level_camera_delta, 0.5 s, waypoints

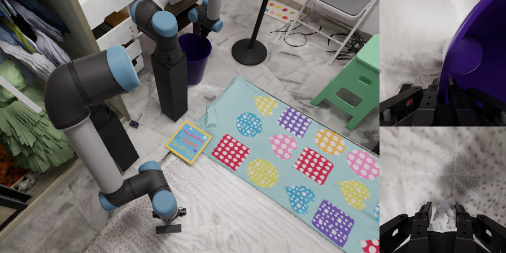R -84 1077 142, 0 100 0, -100 0 -8, 32. L 88 1276 1374, -9 99 -11, -65 -14 -75, 8. Camera 1578, 0 89 46, 100 1 0

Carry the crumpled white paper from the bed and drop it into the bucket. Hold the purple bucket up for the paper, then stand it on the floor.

R518352537500500501469 L540362462501500501492
